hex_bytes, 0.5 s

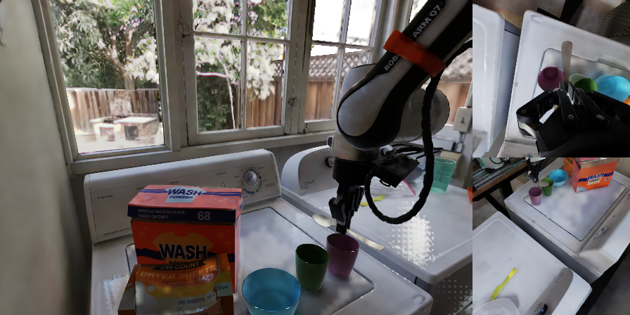R 246 319 500, -1 100 0, -72 -1 -69, 10. Camera 465, 0 30 95, 100 -1 0

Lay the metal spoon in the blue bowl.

6E4B818067FC7FF96CFEA
